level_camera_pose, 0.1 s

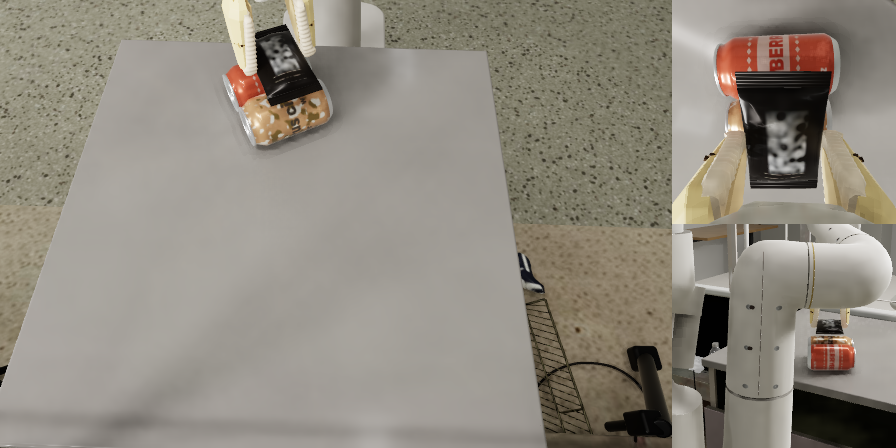R -72 414 445, 6 99 -14, 91 0 41, 59. Camera 523, 1 89 45, 100 -1 0
R482603361506599486591500541059

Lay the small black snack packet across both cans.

R481605362507599485591500543054
